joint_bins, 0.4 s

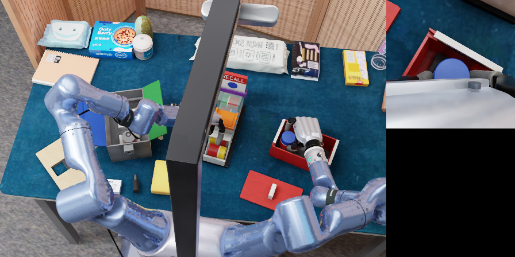R joints 26 -83 16 -87 -68 52 -12, 438 -252 63, 7 52 -85, 97 17 19, 46, tips -23 73 136, -29 137 135, -29 83 76, -47 87 73, -63 88 64. L joints -75 -69 -27 -107 -37 24 82, 328 -2 152, -65 -36 -67, 71 -59 -38, 58, tips 33 71 137, 38 147 134, 36 85 76, 53 87 71, 71 91 66. Camera -339 -48 1463, 48 7 -87, 15 -99 0

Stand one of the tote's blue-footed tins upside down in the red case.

128 128 128 128 127 129 128 150 128 128 128 128 130 128 128 128 128 128 128 128 128 128 128 128 128 128 128 128 128 128 168 128 128 128 128 128 128 128 128 128 128 128 128 128 128 128
